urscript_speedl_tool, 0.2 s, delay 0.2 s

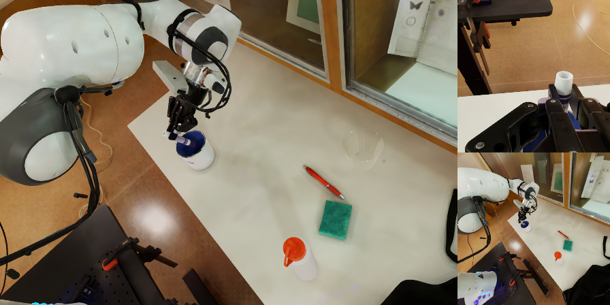R -371 570 510, -70 58 -42, -53 -2 85, 18. Camera 730, -28 78 56, 94 34 0

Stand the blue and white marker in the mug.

speedl(in_tool([-0.053, -0.002, 0.036, 0.00, 0.00, 0.00]), a=5)
rq_move(255)
